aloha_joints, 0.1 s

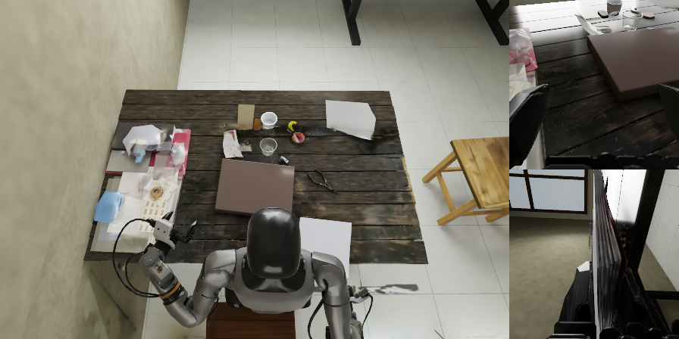R joints 51 -17 -6 18 90 22 79, 45 -232 22, 99 11 1, 2 -2 -100, 16. L joints 29 25 70 -36 -33 42 -72, 163 281 152, 89 -36 -28, -36 -93 4, 82. Camera -144 48 1091, 46 1 -89, 3 -100 1
[0.502, 0.430, 1.217, -0.627, -0.575, 0.727, -1.256, 1.00, 0.899, -0.289, -0.105, 0.317, 1.566, 0.380, 1.371, 0.19]

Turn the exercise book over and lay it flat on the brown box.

[0.502, 0.430, 1.217, -0.627, -0.575, 0.727, -1.256, 1.00, 0.940, -0.335, -0.153, 0.143, 1.552, 0.335, 1.365, 0.00]
